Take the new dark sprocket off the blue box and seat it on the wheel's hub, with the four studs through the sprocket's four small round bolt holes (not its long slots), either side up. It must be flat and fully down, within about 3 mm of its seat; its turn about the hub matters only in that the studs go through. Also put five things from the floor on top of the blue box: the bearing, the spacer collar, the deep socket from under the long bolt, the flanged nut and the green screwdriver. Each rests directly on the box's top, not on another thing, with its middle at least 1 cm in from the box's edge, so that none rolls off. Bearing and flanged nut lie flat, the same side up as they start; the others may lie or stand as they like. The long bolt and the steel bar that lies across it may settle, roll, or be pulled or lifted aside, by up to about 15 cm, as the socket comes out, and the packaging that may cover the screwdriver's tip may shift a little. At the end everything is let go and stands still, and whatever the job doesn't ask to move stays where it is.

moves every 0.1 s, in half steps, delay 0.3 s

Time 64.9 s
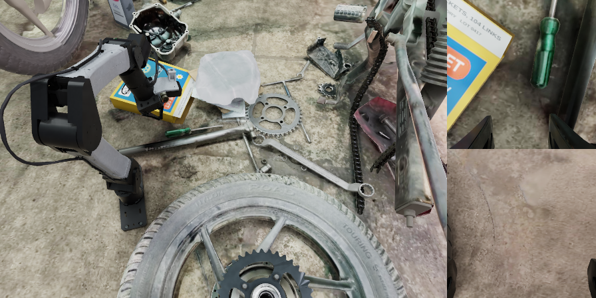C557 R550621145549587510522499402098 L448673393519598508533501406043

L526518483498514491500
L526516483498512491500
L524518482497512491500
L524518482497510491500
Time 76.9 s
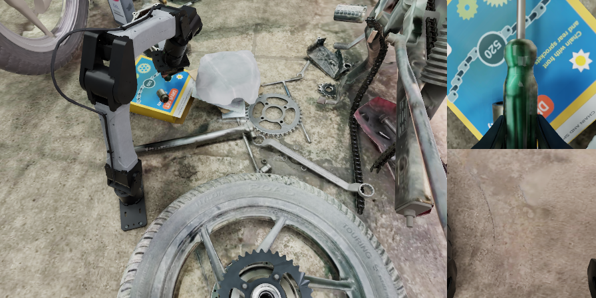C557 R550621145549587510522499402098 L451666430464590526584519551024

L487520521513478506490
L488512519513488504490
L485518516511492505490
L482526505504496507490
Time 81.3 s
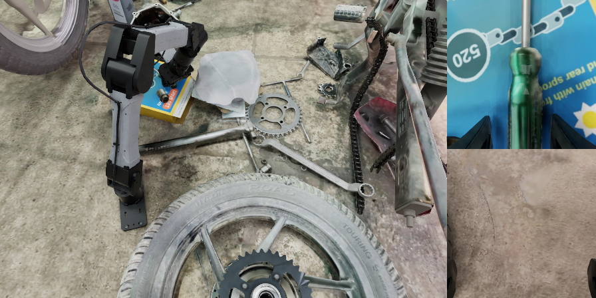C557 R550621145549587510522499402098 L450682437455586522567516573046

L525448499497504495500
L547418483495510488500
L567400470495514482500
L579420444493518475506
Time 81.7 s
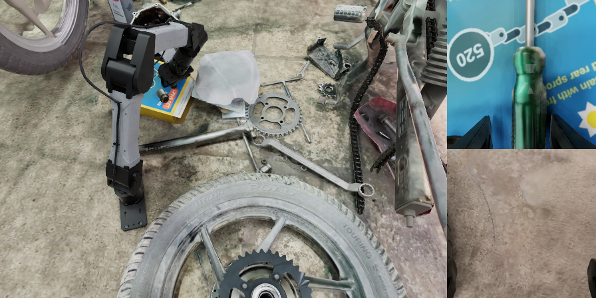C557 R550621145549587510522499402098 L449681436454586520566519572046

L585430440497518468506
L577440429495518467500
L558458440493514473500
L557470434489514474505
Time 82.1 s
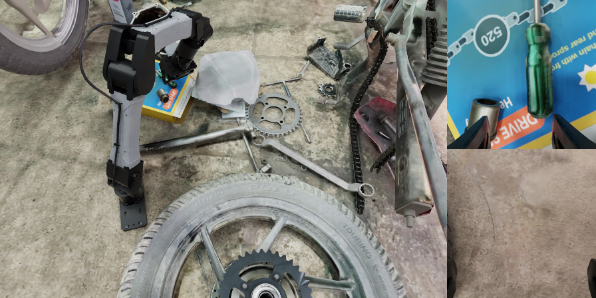C557 R550621145549587510522499402098 L455672430456588515570524567050

L558476423485516475505
L565470409483518472500
L556470431489516474500
L554470431489516474500
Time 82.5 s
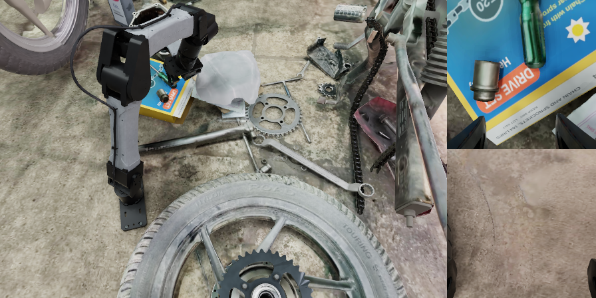C557 R550621145549587510522499402098 L461668422464592514576520562054

L555476420485516475500
L564476404481520471500
L555476427487516473500
L553478426487516473506
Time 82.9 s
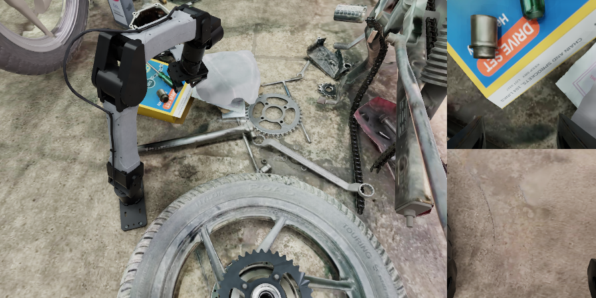C557 R550621145549587510522499402098 L467666412472595510581518556055

L554480418483518474506
L562482404479520471500
L551480421485516475500
L549484421483516474500
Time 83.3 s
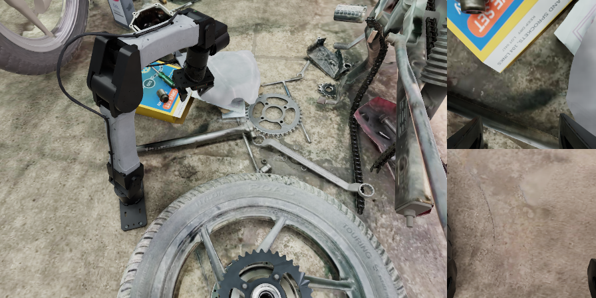C557 R550621145549587510522499402098 L474665402479598505586516548059

L553486414481518473500
L561488401479520471500
L551486421483516474500
L548486423483514472500
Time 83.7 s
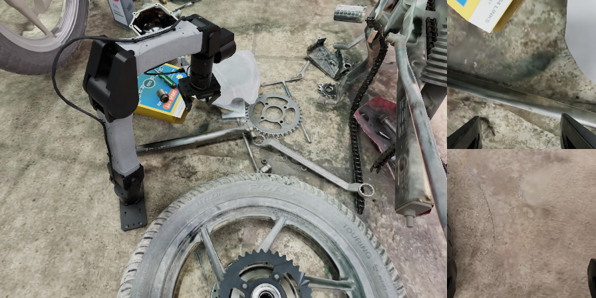C557 R550621145549587510522499402098 L479666392486599498590513541061

L552492417481516471500
L560494403478518468500
L550488423481514473500
L549488421481514473500
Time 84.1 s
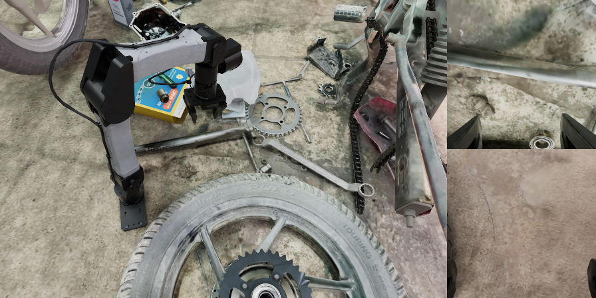C557 R550621145549587510522499402098 L484667383491599492594511533061

L554492416481514471500
L559496401478518470500
L544488421481512473500
L542490423478510475500
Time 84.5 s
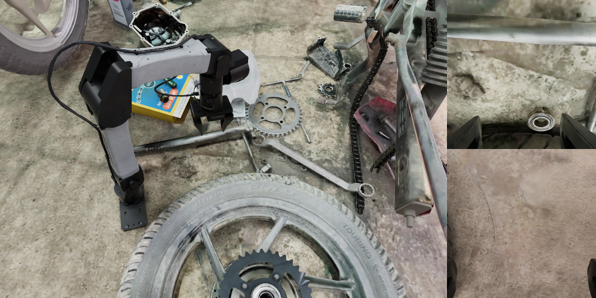C557 R550621145549587510522499402098 L491669372498599484597506524061

L543492425480510475500
L545494419480512475500
L537492425480510477500
L528486442483508480500
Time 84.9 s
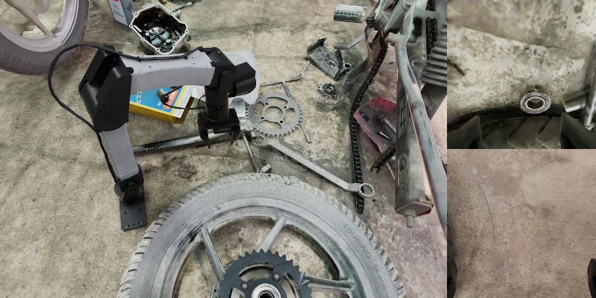C557 R550621145549587510522499402098 L496672363504598479598500518061

L522488454486504483500
L520492460488504484500
L518496461489504486500
L515494465489504486500
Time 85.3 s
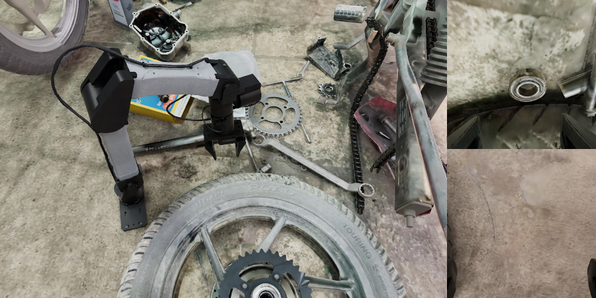C557 R550621145549587510522499402098 L500675356507596473599496513061

L517494465491504487500
L514494467491504489500
L516494467491504489500
L515494469491504489500
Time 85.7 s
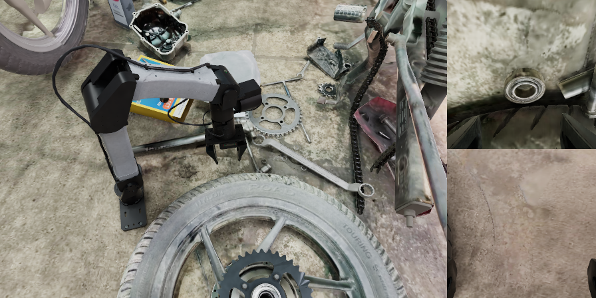C557 R550621145549587510522499402098 L502678354509595471599494512061

L513490470491504489500
L511486470490504491500
L512484472490502491500
L514482473490502491500
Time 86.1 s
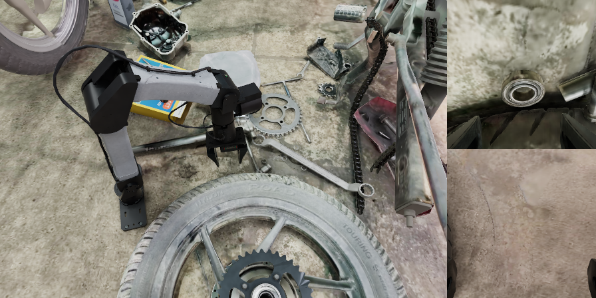C557 R550621145549587510522499402098 L502680353510595471599493512061

L514482475491504489500
L514484475491504489500
L514482475491504489500
L512482474491504489500
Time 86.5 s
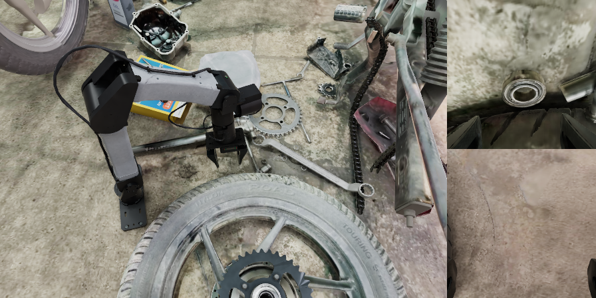C557 R550621145549587510522499402098 L502680352510595471599493512061

L512484474490504491500
L512484474490504491500
L512482474491504489500
L512482474491504489500
L512482474490504491500
L512482474491504489500
L514482475491504489500
L514482475491504489500
L514482475491504489500
L513482477491504489500
L514482475491504489500
L511484478492504491500
L510484482494504492500
L509484484494504492500
L509484484494502492500
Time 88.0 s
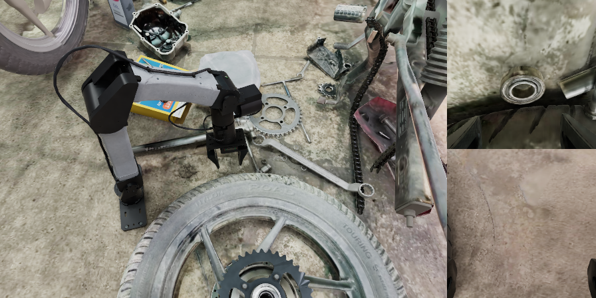C557 R550621145549587510522499402098 L502680351511595470599493512061

L509484484494502492500
L509484484494502492500
L507508477487502494506
L505530468481502494506
L503528470482502497500
L501532469482502499500
L506528473484502497500
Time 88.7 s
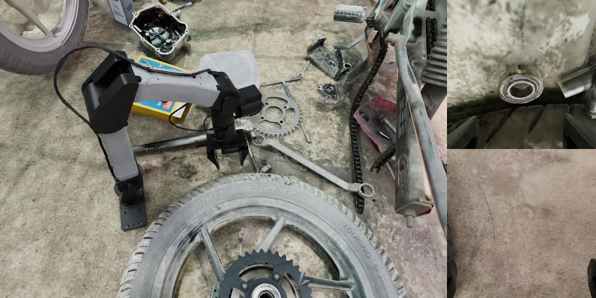C557 R550621145549587510522499402098 L503681351512594468599491512065

L506532473484502497500
L504520474486502498500
L506514475489502497500
L509512478491502495500
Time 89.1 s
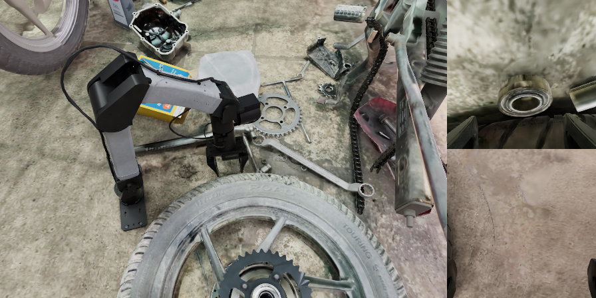C557 R550621145549587510522499402098 L503687348512592464599492513066

L507514477492502498500
L505514476492502500500
L507512477492502498500
L512510481493502496500
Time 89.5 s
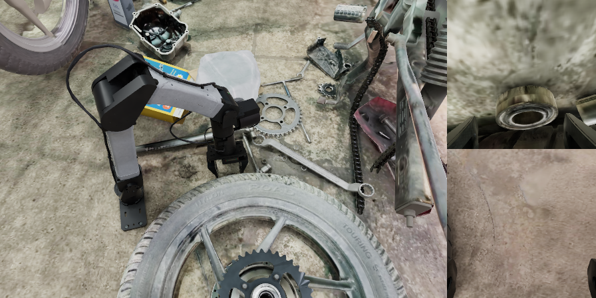C557 R550621145549587510522499402098 L503691347512592462599492513066

L514506481493502494500
L514502481492502493500
L508500479491502495500
L506498481490502497500
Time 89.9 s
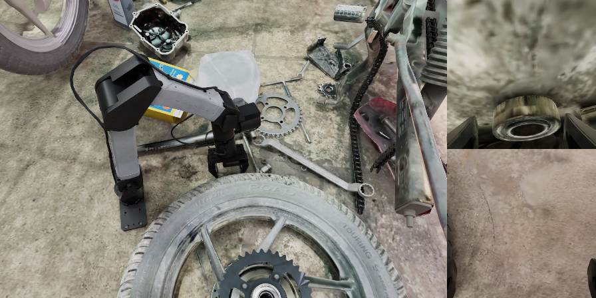C557 R550621145549587510522499402098 L504693347513592462599491512066

L506498481492502498500
L505496483492502498500
L505496483492502498500
L505496483492502498500
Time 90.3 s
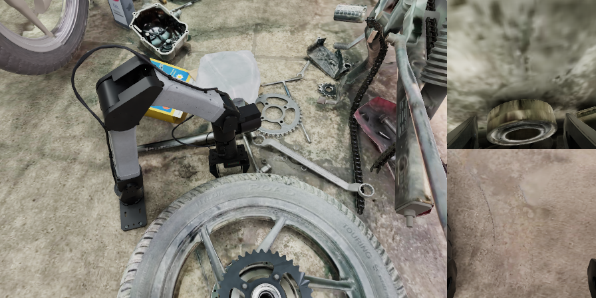C557 R550621145549587510522499402098 L505694347514592462599490512066

L505496483492502498500
L505496483492502498500
L505498485492500498500
L503498490
L502498494
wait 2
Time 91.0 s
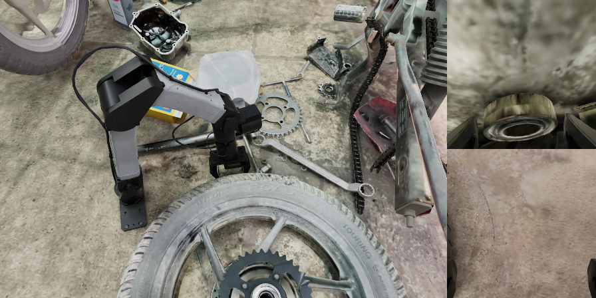C557 R550621145549587510522499402098 L505694345514590460599490512066

hold
L501500498500500500460
L500500500500500500460
L500500500501500498460
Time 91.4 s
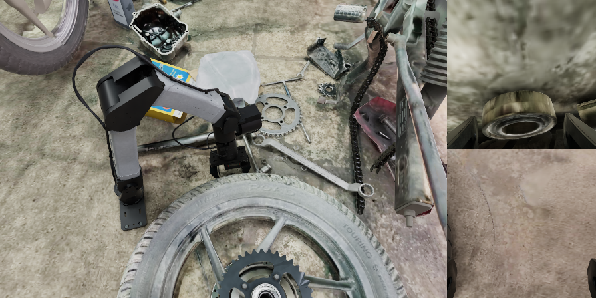C557 R550621145549587510522499402098 L505693345514590459599490512066

L500500500501500498460
L500500500500502500460
L495492517
L492486535
